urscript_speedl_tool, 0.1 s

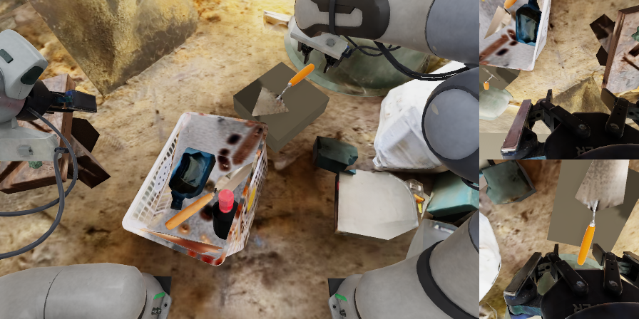R 214 621 634, 0 100 5, -83 -3 56, 63. L -353 453 354, 3 87 50, -100 3 1, 87. Camera 769, -2 89 45, 100 3 0

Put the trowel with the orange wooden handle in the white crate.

speedl(in_tool([-0.039, 0.089, 0.122, 0.01, 0.02, 0.02]), a=5) # right
rq_move(73) # right
speedl(in_tool([0.000, 0.000, 0.000, 0.00, 0.00, 0.00]), a=5) # left
rq_move(0) # left
